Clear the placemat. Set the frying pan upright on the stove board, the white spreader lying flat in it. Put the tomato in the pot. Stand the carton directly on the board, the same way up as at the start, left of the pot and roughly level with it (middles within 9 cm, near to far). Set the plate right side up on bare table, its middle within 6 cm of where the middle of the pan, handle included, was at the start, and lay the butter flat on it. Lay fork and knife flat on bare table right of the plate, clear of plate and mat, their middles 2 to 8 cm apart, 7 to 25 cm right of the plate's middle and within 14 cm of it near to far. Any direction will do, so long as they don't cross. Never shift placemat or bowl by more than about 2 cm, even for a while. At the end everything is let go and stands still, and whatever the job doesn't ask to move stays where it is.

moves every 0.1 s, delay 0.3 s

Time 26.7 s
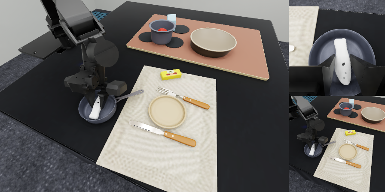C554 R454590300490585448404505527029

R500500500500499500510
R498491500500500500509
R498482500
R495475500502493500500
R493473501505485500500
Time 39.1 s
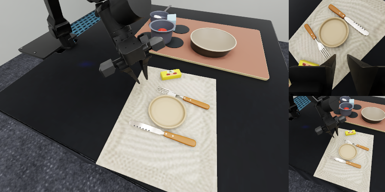C554 R492573306536586464410522462024

R499502495
hold
hold
hold
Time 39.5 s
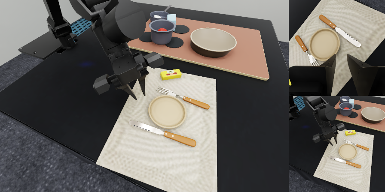C554 R491575300535586463409522464024

hold
R504506492
R509511485
R513517481
R514521481
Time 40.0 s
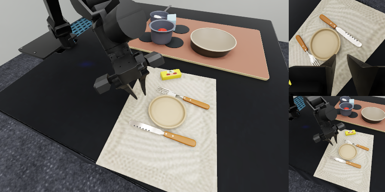C554 R492576299536586463409522464024

R513522485
R511522490
R507518495
R506514498
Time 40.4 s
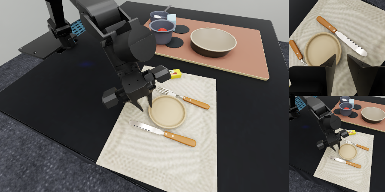C554 R497584292535586463409522464024

R503507499
R501502500
hold
hold
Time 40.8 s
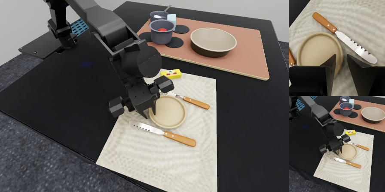C554 R499590291535586463409522464024

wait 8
R500500500500499500477
R501500501501499500477
R501500500500500500491
R500501500500500500493
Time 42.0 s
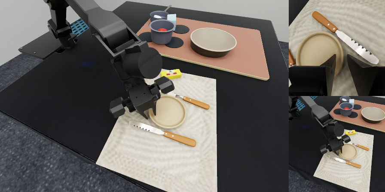C554 R499590291536586463409522464011

R499501500500500500493
R499501500500500500493
hold
hold
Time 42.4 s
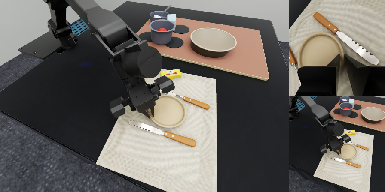C554 R499589291536586463410523464008

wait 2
R496492497
R492486495
R482476494
R474471494500500499494
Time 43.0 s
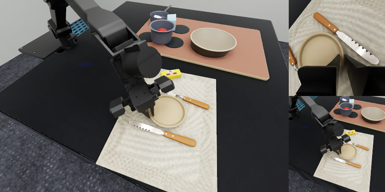C554 R498589291536586464410523464008

R460474499501500497494
R450480504502500496495
R444491510502499496495
R442498514501499496495
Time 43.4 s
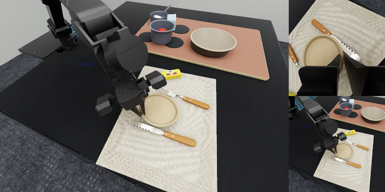C554 R486579289537586465410525465007

R443508518501499496495
R445512519501500495495
R453515519501500496495
R459517518501500497495
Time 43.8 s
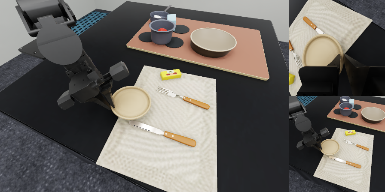C554 R465578294542585467411530465007

R469518515
R476518513500500498495
R486516509
R494514506
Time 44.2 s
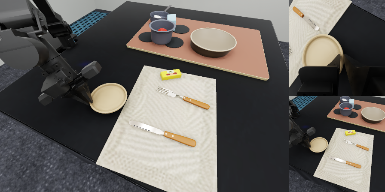C554 R447585302545584469412534466007

R498506501
hold
hold
hold
